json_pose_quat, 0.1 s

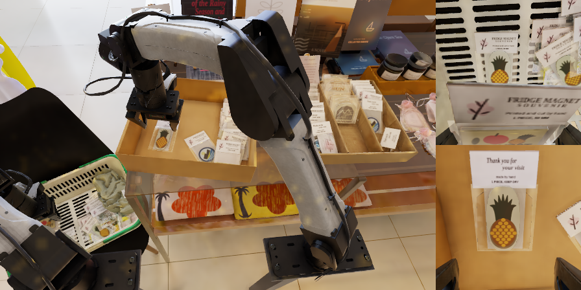R 312 87 75, 2 -1 -100, -20 -98 1, 70. L 207 467 -239, -9 -13 -99, 38 -92 8, 64. Camera -94 8 572, 56 -9 -82, -10 -99 4
{"right": {"position": [0.312, 0.087, 0.075], "rotation": [0.005, 0.995, -0.100, 0.012], "gripper": 0.070}, "left": {"position": [0.207, 0.467, -0.239], "rotation": [0.054, 0.978, 0.192, -0.058], "gripper": 0.064}}

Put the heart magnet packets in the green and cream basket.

{"right": {"position": [0.313, 0.088, 0.077], "rotation": [0.003, 0.995, -0.099, 0.014]}, "left": {"position": [0.194, 0.478, -0.291], "rotation": [0.060, 0.974, 0.201, -0.082], "gripper": 0.060}}
